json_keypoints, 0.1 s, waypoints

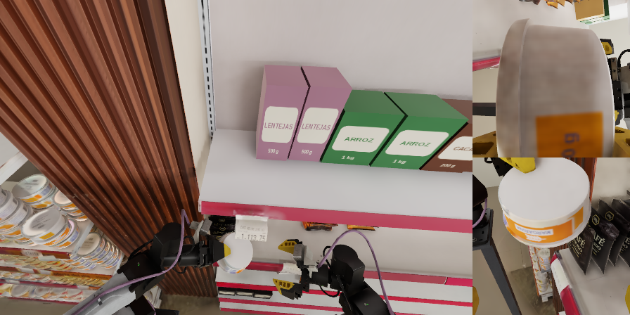R 149 -108 203, 24 94 -24, 97 -25 -2, 93. L 164 63 213, 22 -92 -33, -13 -36 93, 48. Camera -56 29 852, 71 3 -71, 6 -100 3
{"right": {"points": [120.1, -220.9, 231.9, 93.6, -93.8, 204.2, 203.4, -122.1, 201.5]}, "left": {"points": [136.9, 173.1, 251.8, 159.4, 50.5, 244.4, 167.9, 75.0, 181.1]}}

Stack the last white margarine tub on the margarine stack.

{"right": {"points": [119.7, -220.9, 231.4, 93.2, -93.5, 204.1, 203.9, -122.4, 201.6]}, "left": {"points": [137.0, 172.8, 253.6, 159.8, 57.8, 224.9, 162.8, 66.8, 201.9]}}
